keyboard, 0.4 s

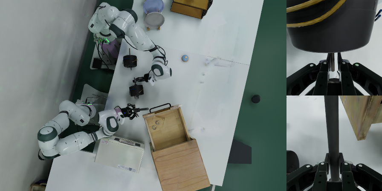R -45 1407 -46, 82 56 15, 16 3 -99, 21. L -76 1488 206, -86 50 -13, -49 -87 -8, 17. Camera 1554, 0 100 5, 100 0 0

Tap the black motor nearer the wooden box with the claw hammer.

R> d5 r68 w42 k2 e21 l7 x20 L> d19 r11 w5 z23
